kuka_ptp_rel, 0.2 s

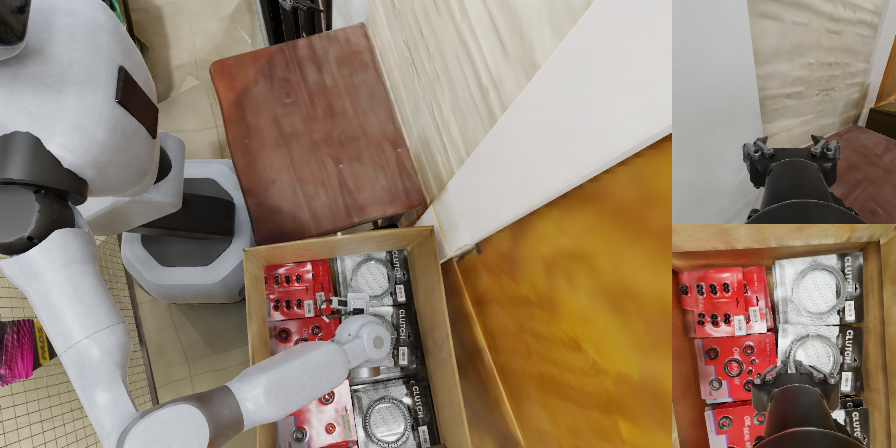R joints -155 -33 93 81 14 -19 -61, 463 -390 -125, 0 0 -100, 100 3 0, 13. L joints 101 -61 -72 -134 -41 34 21, 418 331 154, 92 -26 -30, -27 -96 1, 90. Camera 422 -354 976, 0 22 -98, 100 -2 0

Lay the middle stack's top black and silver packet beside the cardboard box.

R: PTP_REL {A1 0.17, A2 -0.17, A3 -0.16, A4 -0.36, A5 -0.63, A6 1.95, A7 -0.06}
R: GRIP(0.0)
